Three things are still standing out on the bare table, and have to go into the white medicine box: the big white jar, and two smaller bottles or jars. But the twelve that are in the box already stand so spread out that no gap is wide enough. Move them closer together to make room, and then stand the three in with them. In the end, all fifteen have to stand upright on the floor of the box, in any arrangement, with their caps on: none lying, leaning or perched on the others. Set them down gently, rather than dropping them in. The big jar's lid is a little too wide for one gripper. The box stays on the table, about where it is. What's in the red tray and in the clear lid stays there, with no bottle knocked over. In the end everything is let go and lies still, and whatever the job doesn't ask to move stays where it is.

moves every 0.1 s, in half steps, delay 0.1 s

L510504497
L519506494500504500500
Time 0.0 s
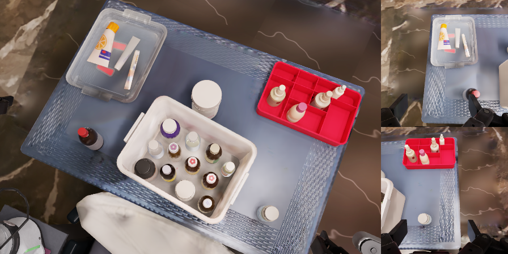C575 R573680239518588544591502458088e496634108 L386681321520588544592499461089e341635176

L538512488499508503500
L557516482499514503500
L576520475499518503460
L590524473497520503460
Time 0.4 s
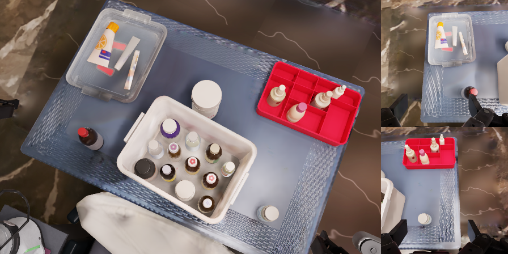C575 R573680239518588544591502458088e496634108 L390683319520588542590500457087e340635177

L596526471497522503463
L598528472497522503473
L599528474497522503483
L599528474496522501492
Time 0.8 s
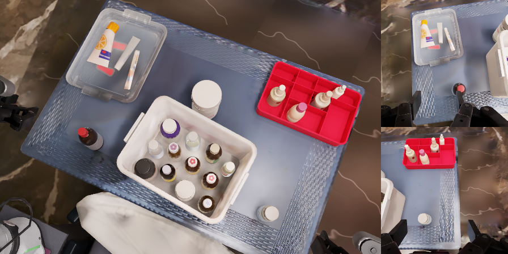C575 R573680239518588544591502458088e496634108 L403686314522590538584502447051e337633181

L598528472496522501500
L598528472496522501500
L598528472497522503500
L600526472497522503500
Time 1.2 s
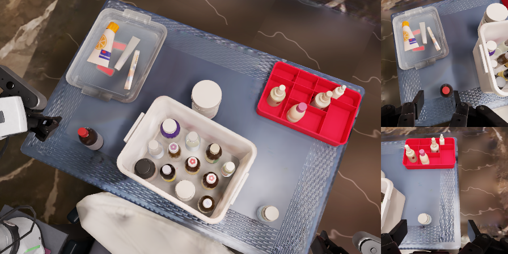C575 R573680239518588544591502458088e496634108 L416691310524591534577503437047e335628187

L601526474497522503500
L603522473495522504500
L603520475495522504500
L605520474495522504500
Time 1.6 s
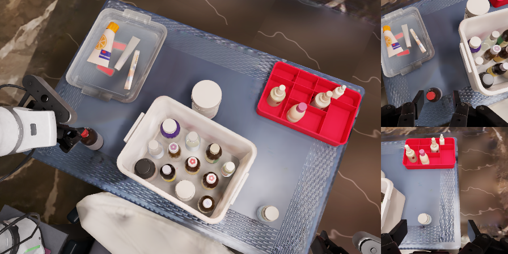C575 R573680239518588544591502458088e496634108 L429696305525592530569504428047e335623194

L605520474495522504500
L605522474495524504500
L607522474494524502500
L607522474494524502500
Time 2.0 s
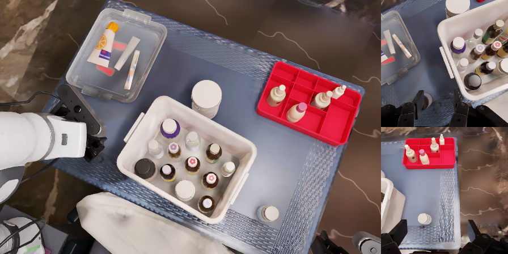C575 R573680239518588544591502458088e496634108 L442700301526593526561505421047e340617202

L607522474495526504500
L608522476495526504500
L608522476493526504500
L609522473493526504500
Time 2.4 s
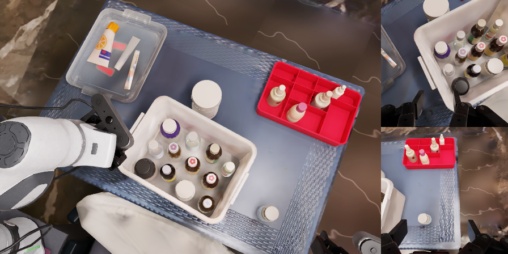C575 R573680239518588544591502458088e496634108 L455704297526594521551505414047e346612211

L609522473493528504500
L609524473495528504500
L609524473495528504500
L609524473495526504500
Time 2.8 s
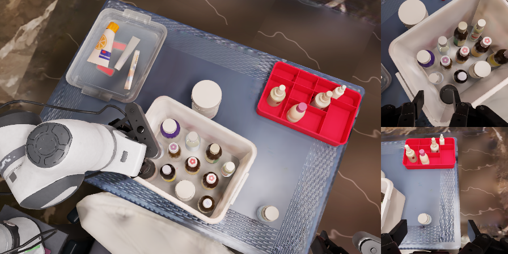C575 R573680239518588544591502458088e496634108 L468708292525595516540505409047e356608220

L609524473495526504500
L610524475495528504500
L610524475495528504500
L610526477497528503500
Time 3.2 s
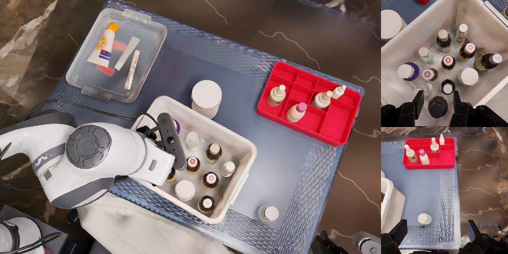C575 R573680239518588544591502458088e496634108 L481712287525596511529503404047e366607229

L608526478497528503500
L608526478497528505500
L605528479497528505500
L594528480497526505500
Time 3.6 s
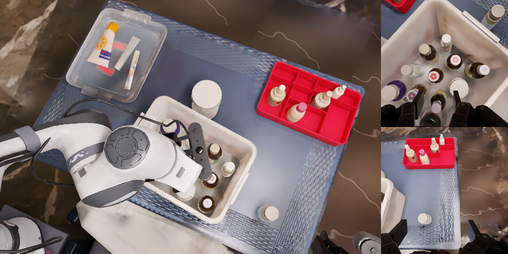C575 R573680239518588544591502458088e496634108 L494717283524597506517502402047e377608236

L577526486497522505500
L561526489497520505500
L548522493497518505500
L540518493499516504500
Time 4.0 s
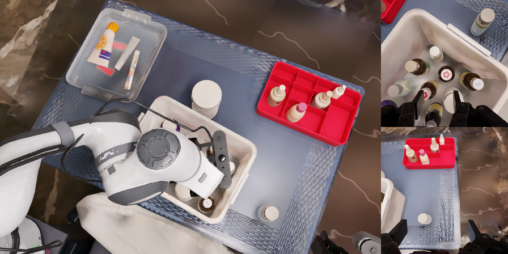C575 R573680239518588544591502458088e496634108 L504722280523597502508500400047e386610243

L534514493499514504500
L527510493499512504500
L522506495501510504500
L518504496501508502500
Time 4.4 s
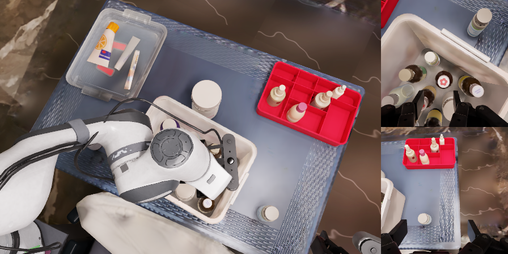C575 R573680239518588544591502458088e496634108 L508725280522598500503500400047e390612246

L517506494501508502500
L517508494501506502500
L518508496501506502500
L516504497
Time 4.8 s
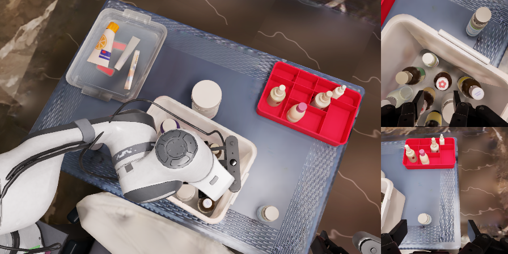C575 R573680239518588544591502458088e496634108 L509727279521598500502499400047e392613247

L515500500
L513496500
L513494500
L510492499
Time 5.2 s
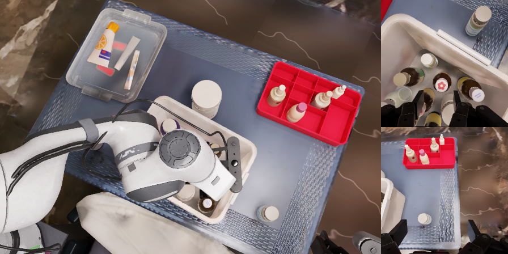C575 R573680239518588544591502458088e496634108 L510728279521598499501499400047e393613248

L510492499
L508494499
L506496498
hold
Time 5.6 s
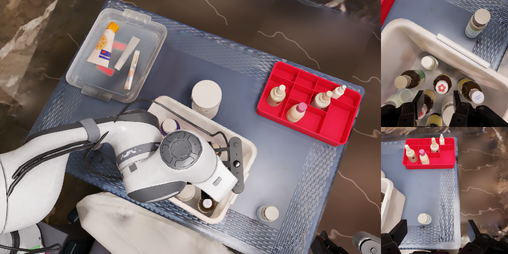C575 R573680239518588544591502458088e496634108 L511727279521598500500500400047e393613248

hold
hold
hold
hold
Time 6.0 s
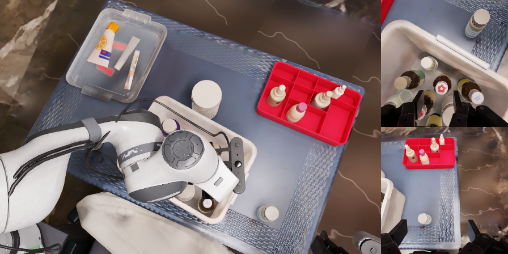C575 R573680239518588544591502458088e496634108 L511727279521598500500500400047e394614248

hold
L503520501
L506540500
L508558499
L512568498
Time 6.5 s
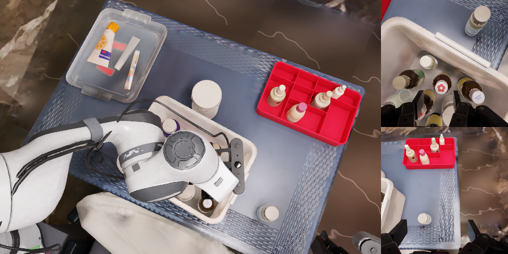C575 R573680239518588544591502458088e496634108 L511729279519598500499500400047e395614249

L512570498
L510570499
L506562500
L503556501501494497500
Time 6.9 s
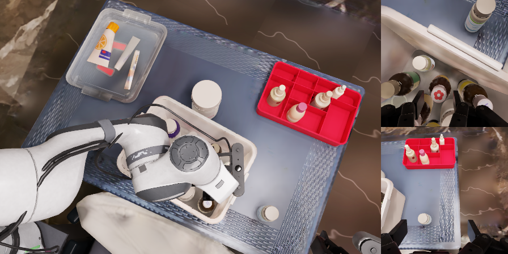C575 R573680239518588544591502458088e496634108 L512739278519598498497499400047e399617252

L499544503501494497500
L497536503503494497500
L497526503503494495500
L497518503503492495500
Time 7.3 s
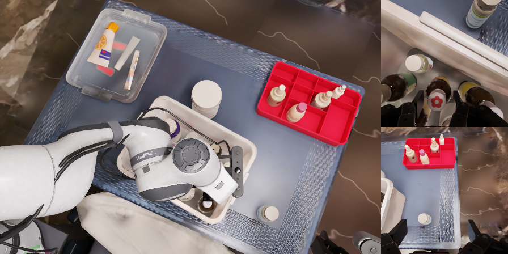C575 R573680239518588544591502458088e496634108 L512746278518598498496499400047e403620255

L494512502503492495500
L492508502503492495500
L492506502503494497500
L492504502503494497500
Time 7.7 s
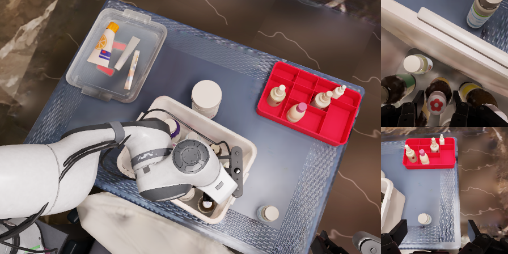C575 R573680239518588544591502458088e496634108 L513748278519598498496498400047e404620255

L494502502503494497460
L494502502503492497460
L494502502503492497460
L492502502501494497467
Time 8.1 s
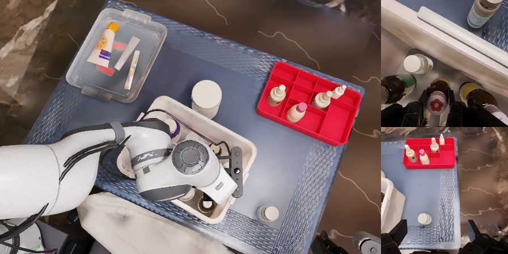C575 R573680239518588544591502458088e496634108 L513748278519598499497499400030e404620255

L492500501501496497473
L492500501501498497473
L491502499500498500473
L492502501
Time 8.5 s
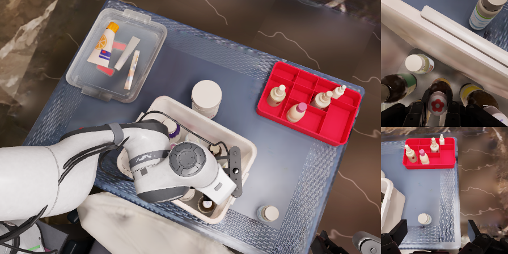C575 R573680239518588544591502458088e496634108 L513748278520598500499500400027e403620254

L494494500
L494486500
L501484502
L506480506
L516480510
L523480512
L527482512
L533484512
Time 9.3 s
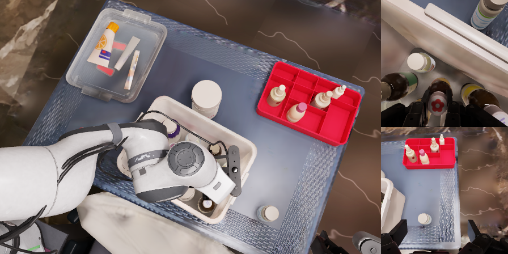C575 R573680239518588544591502458088e496634108 L512748279520598500500500400027e403620254

L537488511
L539492510500502500490
L542496512
L541498510
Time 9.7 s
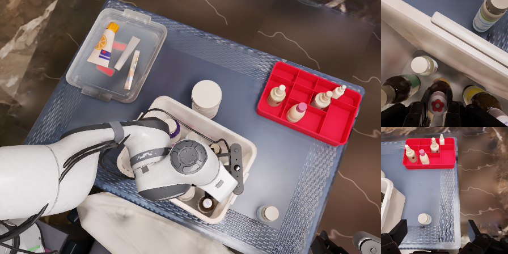C575 R573680239518588544591502458088e496634108 L514747280521598501500500400027e404620255

L537496509
L534494508
L529492505
L527492506
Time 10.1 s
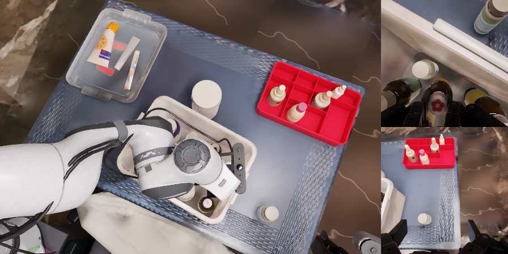C575 R573680239518588544591502458088e496634108 L515748281521598501500501400027e405621255

L525492505
L525492505
L523492505
L518492503
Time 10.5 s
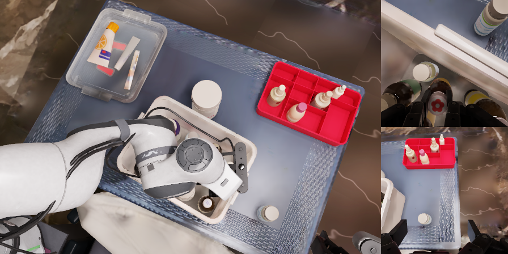C575 R573680239518588544591502458088e496634108 L517748281521598500500501400027e406622256

L511494501
L504496499
hold
hold
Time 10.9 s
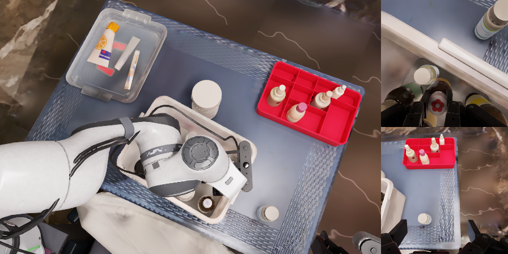C575 R573680239518588544591502458088e496634108 L519747281520598500500500400027e407623256

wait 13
L496506501
L498512501
L498512501500500500524
L502510499499500498524
L504504501499500498524
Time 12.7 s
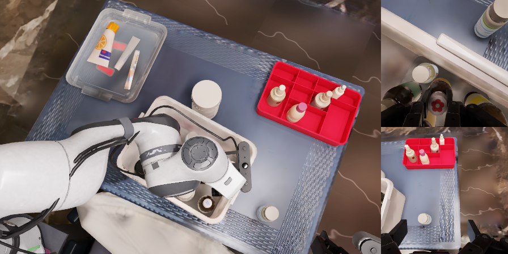C575 R573680239518588544591502458088e496634108 L518748281520598500500500400032e407623256

L504500501499500498515
L504490501499500498506
L504480501
L503460501
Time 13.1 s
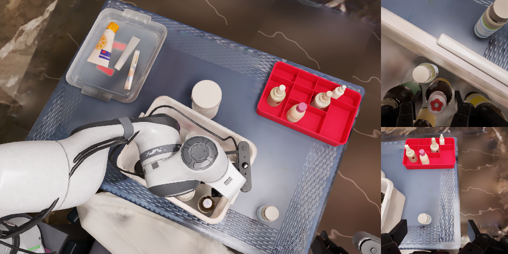C575 R573680239518588544591502458088e496634108 L518747281520598500500500400051e406622256

L500444500
L481434500497484505500
L466428500494470508500
L441440500493460511500
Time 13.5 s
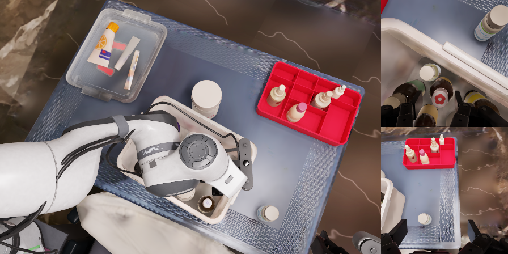C575 R573680239518588544591502458088e496634108 L517740282520598501503501400051e403620254

L423456502494456513500
L406472503492452513500
L396480504492452513500
L394482503491452511500
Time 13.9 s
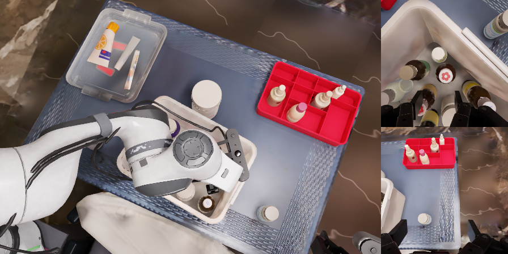C575 R573680239518588544591502458088e496634108 L508733283513599503525500403051e396615250

L393480501493452511500
L397480500493454511500
L407480498492458509500
L425482497494464506500
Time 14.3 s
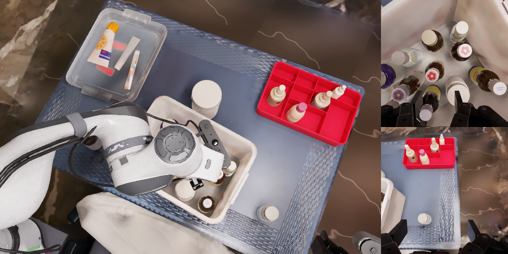C575 R573680239518588544591502458088e496634108 L493730284506600503547500412051e389611246

L440490496493468504500
L450498495493472504500
L458502495493474504500
L467504494494478502500
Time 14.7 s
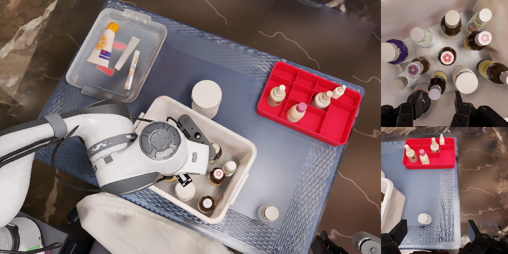C575 R573680239518588544591502458088e496634108 L484729285502600503560501420051e384609243

L473502494494482502500
L483500493494488500500
L489504493494490500500
L494508494496492499500
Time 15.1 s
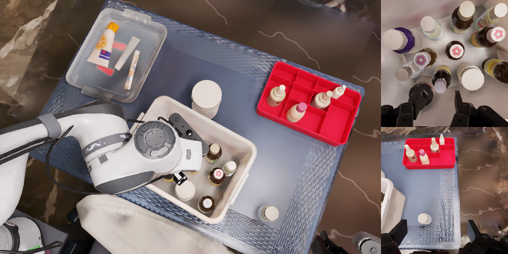C575 R573680239518588544591502458088e496634108 L480730285499600502567502426051e382609242

L494514494496492499500
L494516496496492499500
L499512496495494497500
L504508499497496497500
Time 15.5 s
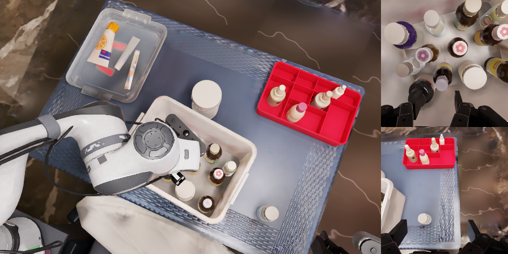C575 R573680239518588544591502458088e496634108 L478731285498600501569502428051e382609242

L508504499
L510502499
L510502499
L510502499
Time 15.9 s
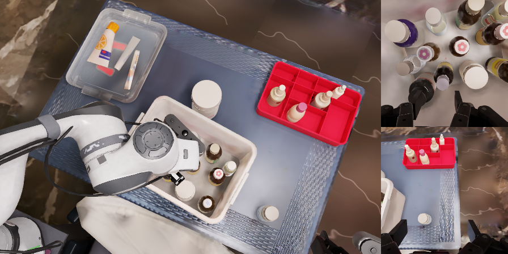C575 R573680239518588544591502458088e496634108 L477732285498600501570503429051e382609242

L510502499
L508502498
L508504498
L505504496
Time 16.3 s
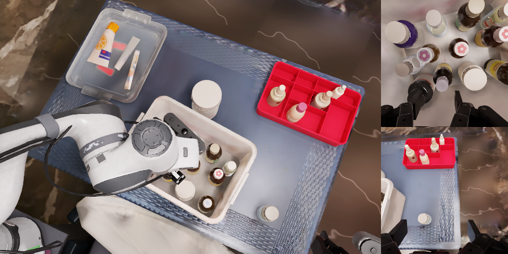C575 R573680239518588544591502458088e496634108 L478732285499600500571501430051e382609242

L503504497
hold
hold
hold
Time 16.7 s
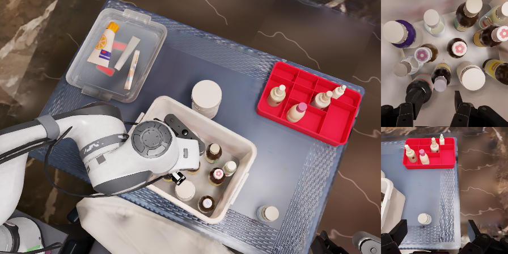C575 R573680239518588544591502458088e496634108 L479732284500600500571500429051e382609242

hold
hold
hold
hold
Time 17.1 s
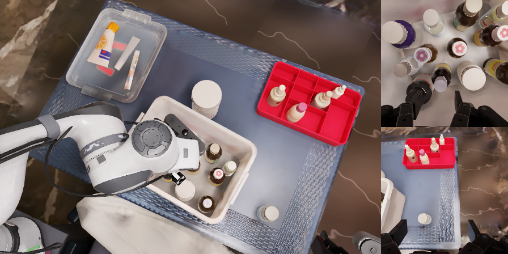C575 R573680239518588544591502458088e496634108 L479732284499600500570500429051e382609242

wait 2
L505516503
L510534505
L508550506
L506560504
L501558504
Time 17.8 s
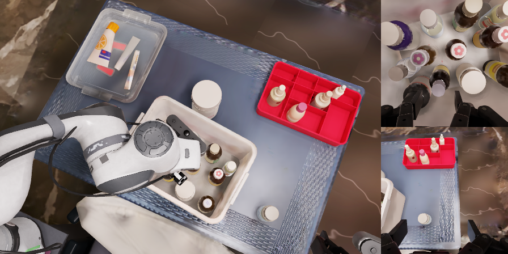C575 R573680239518588544591502458088e496634108 L480736284500600499570499429051e385610244

L497552503
L493542504
L491532505
L492522507
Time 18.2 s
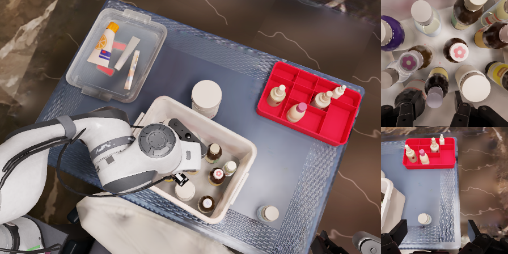C575 R573680239518588544591502458088e496634108 L480744284500600498570498429051e389612247

L492516507
L491510505
L491506505
L491504505
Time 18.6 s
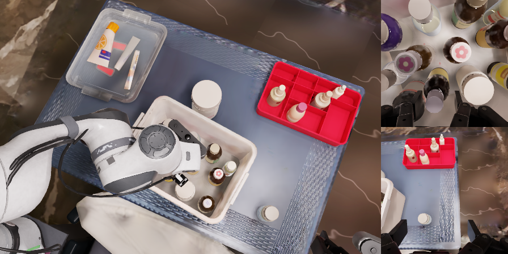C575 R573680239518588544591502458088e496634108 L480746284500600498570498429051e390612248

L491502505
L492500507504500501460
L493500504503500501460
L495498504503498501460
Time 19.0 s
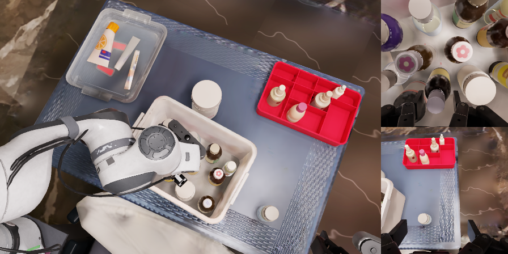C575 R573680239518588544591502458088e496634108 L480747284500600499569499428042e390612248

L496498501503498501463
L498498501500498500473
L497498499500498500475
L497498499500500500475
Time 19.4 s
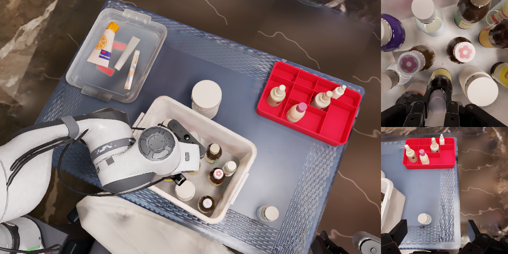C575 R573680239518588544591502458088e496634108 L479747285500600500570500429025e390612248

L497498499500500500475
L497490499
L497482499
L497480505
L499478511
L499478523
L500480534
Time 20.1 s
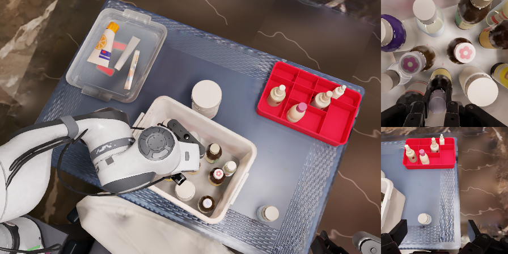C575 R573680239518588544591502458088e496634108 L479746285500600500570500429025e390612248

L503482543
L506482551
L511484553
L511488555
